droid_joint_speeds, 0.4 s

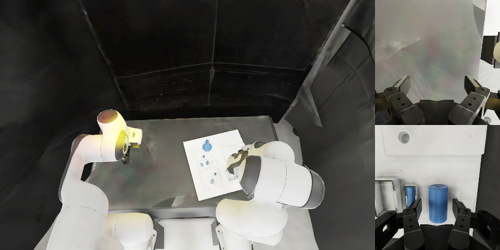R joints -26 -2 4 -170 1 167 -78, 296 -367 41, -1 1 -100, 19 -98 -1, 50. L joints 0 -41 -1 -153 1 112 45, 331 248 311, 1 2 -100, -100 3 -1, 85. Camera -85 -27 1222, 52 -1 -85, -5 -100 -2

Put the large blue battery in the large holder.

[0.00, 0.00, 0.00, 0.00, 0.00, 0.00, 0.00, 0.41, 0.00, 0.00, 0.00, 0.00, 0.00, 0.00, 0.00, 0.00]
